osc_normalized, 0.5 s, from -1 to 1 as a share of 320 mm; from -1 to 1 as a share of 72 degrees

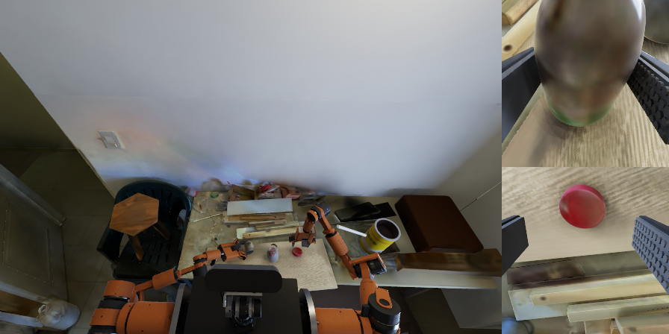R 409 -281 123, 0 -1 -100, 1 100 -1, 71. L 409 0 69, 41 -70 -58, -86 -50 1, 55. Camera -80 -14 1319, 66 1 -75, 3 -100 1

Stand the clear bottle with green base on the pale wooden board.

[0.000, 0.000, 0.000, 0.000, 0.000, 0.000, -1.00, -0.004, 0.007, -0.008, 0.005, 0.002, -0.001, 0.45]
